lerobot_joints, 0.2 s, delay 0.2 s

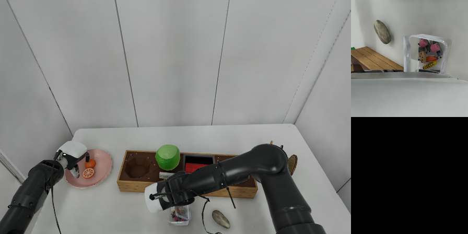R joints -86 -14 92 -9 -29 -2 54, 372 32 93, 11 -62 -78, -3 78 -63, 16, tips -58 135 171, -53 173 165, -41 122 106, -58 127 97, -85 124 93. L joints -37 54 -33 26 42 -11 -25, 544 426 67, 4 13 -99, 97 -26 0, 66, tips -4 110 189, -5 196 181, 5 124 115, 24 129 113, 45 130 116. Camera 13 36 834, 74 -1 -68, -2 -100 -1
{"right_j1.pos": -85.5, "right_j2.pos": -13.8, "right_j3.pos": 91.5, "right_j4.pos": -8.7, "right_j5.pos": -28.9, "right_j6.pos": -1.8, "right_j7.pos": 53.5, "right_grip.pos": 16, "right_thumb_x.pos": -57.6, "right_thumb_y.pos": 134.6, "right_thumb_z.pos": 171.4, "right_index_x.pos": -52.6, "right_index_y.pos": 172.7, "right_index_z.pos": 165.1, "right_middle_x.pos": -40.7, "right_middle_y.pos": 122.1, "right_middle_z.pos": 105.8, "right_ring_x.pos": -58.4, "right_ring_y.pos": 126.7, "right_ring_z.pos": 97.0, "right_little_x.pos": -85.2, "right_little_y.pos": 123.8, "right_little_z.pos": 92.7, "left_j1.pos": -36.9, "left_j2.pos": 54.3, "left_j3.pos": -33.4, "left_j4.pos": 25.8, "left_j5.pos": 42.0, "left_j6.pos": -10.7, "left_j7.pos": -25.5, "left_grip.pos": 69, "left_thumb_x.pos": -4.2, "left_thumb_y.pos": 109.8, "left_thumb_z.pos": 189.1, "left_index_x.pos": -5.3, "left_index_y.pos": 195.8, "left_index_z.pos": 181.3, "left_middle_x.pos": 4.7, "left_middle_y.pos": 123.7, "left_middle_z.pos": 114.7, "left_ring_x.pos": 23.5, "left_ring_y.pos": 129.5, "left_ring_z.pos": 112.7, "left_little_x.pos": 44.6, "left_little_y.pos": 130.0, "left_little_z.pos": 116.3}

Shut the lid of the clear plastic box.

{"right_j1.pos": -88.0, "right_j2.pos": -12.9, "right_j3.pos": 89.5, "right_j4.pos": -7.9, "right_j5.pos": -25.9, "right_j6.pos": -2.1, "right_j7.pos": 54.7, "right_grip.pos": 20, "right_thumb_x.pos": -57.5, "right_thumb_y.pos": 135.2, "right_thumb_z.pos": 171.2, "right_index_x.pos": -52.4, "right_index_y.pos": 172.0, "right_index_z.pos": 165.0, "right_middle_x.pos": -40.7, "right_middle_y.pos": 122.1, "right_middle_z.pos": 105.8, "right_ring_x.pos": -58.4, "right_ring_y.pos": 126.7, "right_ring_z.pos": 97.0, "right_little_x.pos": -85.2, "right_little_y.pos": 123.8, "right_little_z.pos": 92.6, "left_j1.pos": -36.9, "left_j2.pos": 54.3, "left_j3.pos": -33.4, "left_j4.pos": 25.8, "left_j5.pos": 42.0, "left_j6.pos": -10.7, "left_j7.pos": -25.5, "left_grip.pos": 76, "left_thumb_x.pos": -4.2, "left_thumb_y.pos": 110.5, "left_thumb_z.pos": 189.1, "left_index_x.pos": -5.3, "left_index_y.pos": 195.1, "left_index_z.pos": 181.4, "left_middle_x.pos": 4.7, "left_middle_y.pos": 123.7, "left_middle_z.pos": 114.7, "left_ring_x.pos": 23.5, "left_ring_y.pos": 129.5, "left_ring_z.pos": 112.7, "left_little_x.pos": 44.6, "left_little_y.pos": 130.0, "left_little_z.pos": 116.3}
